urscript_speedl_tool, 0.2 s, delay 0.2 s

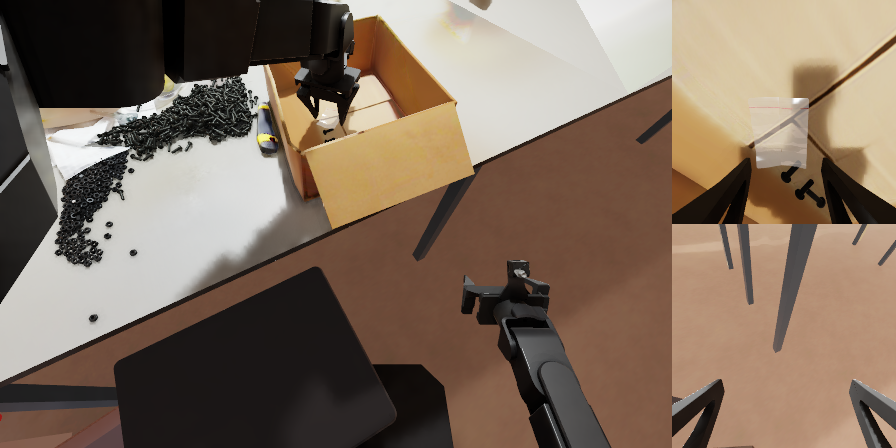R 316 590 203, 11 56 82, 99 -14 -4, 99. L -16 411 485, 1 100 -1, 93 -1 -37, 54. Base. Camera 455, -1 87 50, 100 1 0

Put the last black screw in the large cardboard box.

speedl(in_tool([0.000, 0.000, 0.000, 0.00, 0.00, 0.00]), a=5) # right
rq_move(2) # right
speedl(in_tool([-0.013, -0.008, -0.005, 0.06, -0.06, -0.10]), a=5) # left
rq_move(117) # left
set_base([0.000, 0.000, 0.00])
